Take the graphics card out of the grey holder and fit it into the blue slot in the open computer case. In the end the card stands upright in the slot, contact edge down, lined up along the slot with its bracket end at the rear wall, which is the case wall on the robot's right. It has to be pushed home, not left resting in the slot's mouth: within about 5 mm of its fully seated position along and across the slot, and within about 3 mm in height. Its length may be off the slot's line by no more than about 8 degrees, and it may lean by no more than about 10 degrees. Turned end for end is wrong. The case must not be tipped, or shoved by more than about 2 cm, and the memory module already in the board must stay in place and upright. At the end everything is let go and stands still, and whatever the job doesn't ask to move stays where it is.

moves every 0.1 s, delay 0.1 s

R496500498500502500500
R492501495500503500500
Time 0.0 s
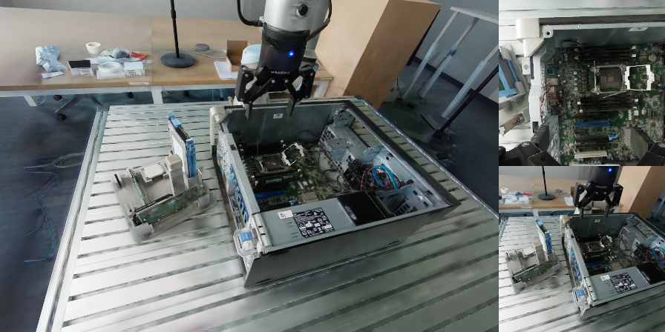C546 R519569351503600505597496524087

R481502488500510500492
R473503482499515501492
R463503476499526501484
R459504473499532502492
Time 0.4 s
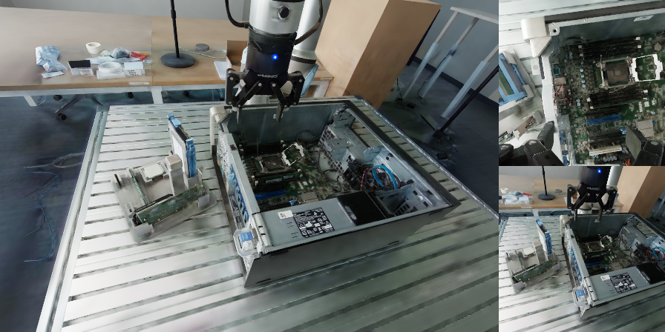C546 R514570348503600505599496514079

R455504471499538502484
R456505472499539502492
R455504472499540502484
R456504472499540502492
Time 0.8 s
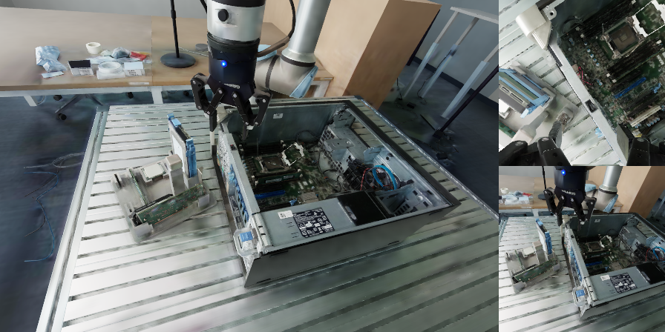C546 R497572337502600502594499465063

R455504471499537502484
R455505472499534501491
R455509472499525501488
R456513473499518501495
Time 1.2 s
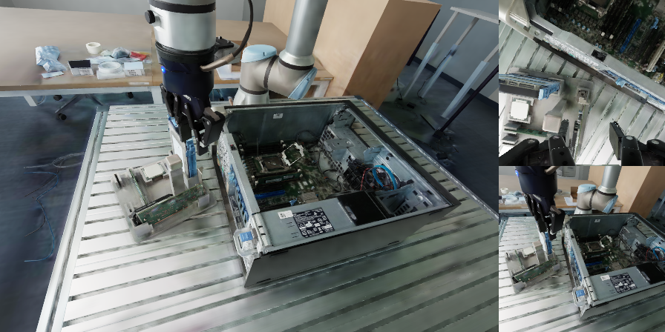C546 R481574327501600501569500428047

R463523476500508501500
R468530480500504500500
R481534488
R488531492
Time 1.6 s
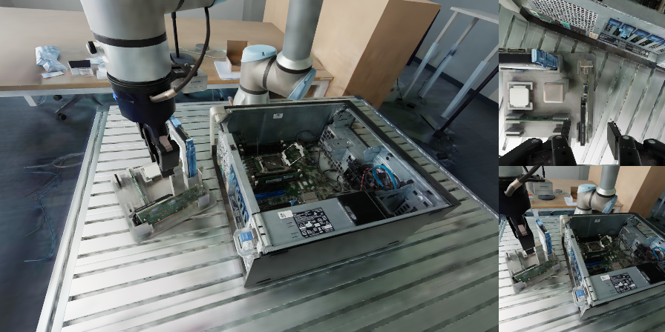C546 R469582319500600500560500420042

R497523497
R498517499
R500508501
R500504500
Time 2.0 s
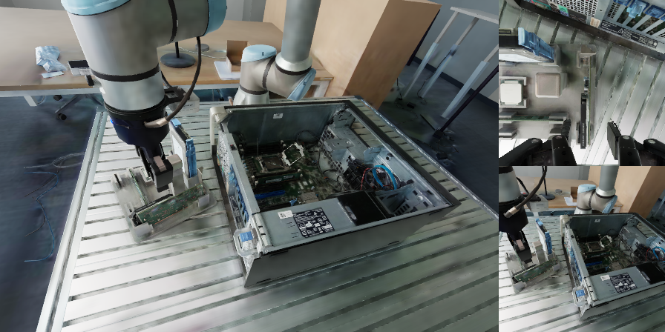C546 R467590318500600500560500420042

R500500500
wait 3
R499504500
R499509500
R499522500
R499531500
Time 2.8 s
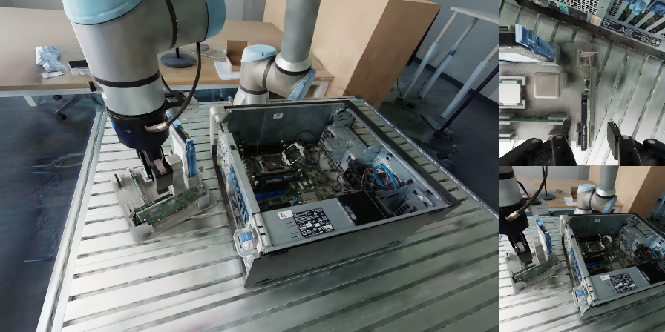C546 R467591318500600500560500420042

R499537501
R499536501
R500533501500499500490
R500531500500499500490
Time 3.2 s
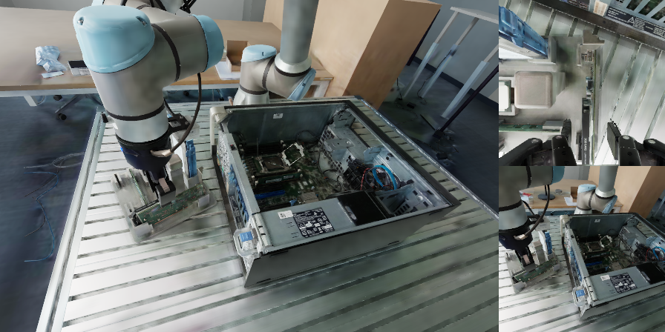C546 R466604318500600500560500420042

R500523500500500500489
R500517501
R500507501500500500468
R500504501500500500470
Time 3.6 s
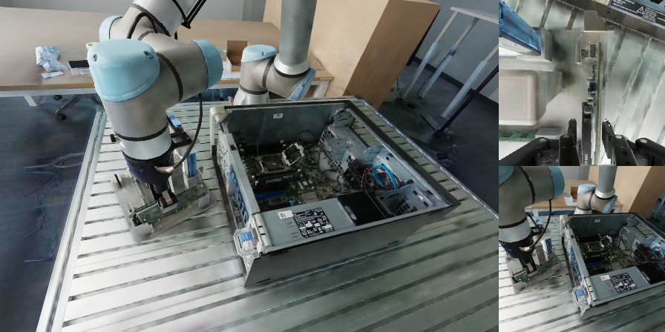C546 R466611318500600500560500420030

R500501500500500500471
R500501500500500500485
R500501501500500500485
R500501501500500500485
hold
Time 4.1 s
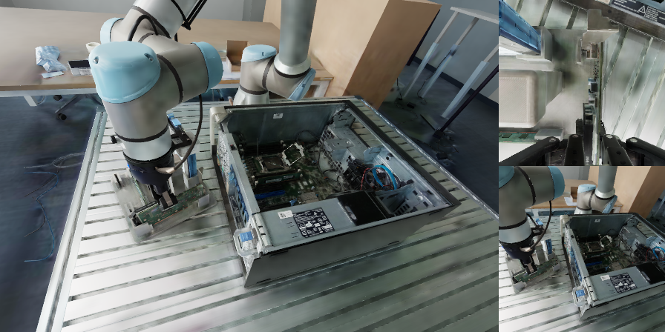C546 R466612318500600499561500421015

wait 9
R501496501
R501490501
R500478501
R499467498
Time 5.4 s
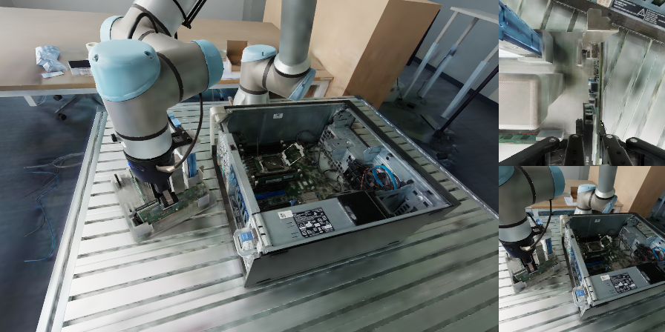C546 R467611318500600500561500420015

R499455498
R499448499
R500435499
R500427499
